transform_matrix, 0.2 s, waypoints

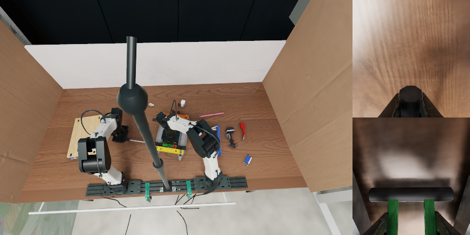R 255 -25 39, -9 2 -100, -22 -98 0, 42. L 277 260 66, 3 0 -100, 98 -20 3, 18. Camera -149 -35 1010, 51 -3 -86, -5 -100 0
right matrix: 0.972 -0.218 -0.088 0.255 -0.217 -0.976 0.025 -0.025 -0.091 -0.005 -0.996 0.039; gripper: 0.042
left matrix: 0.200 0.979 0.030 0.277 0.980 -0.200 -0.004 0.260 0.002 0.030 -1.000 0.066; gripper: 0.018

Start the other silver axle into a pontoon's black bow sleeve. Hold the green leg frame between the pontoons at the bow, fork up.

right matrix: 0.972 -0.218 -0.088 0.255 -0.216 -0.976 0.025 -0.025 -0.091 -0.005 -0.996 0.039; gripper: 0.000
left matrix: 0.200 0.980 0.018 0.273 0.980 -0.200 0.002 0.250 0.005 0.017 -1.000 0.064; gripper: 0.000
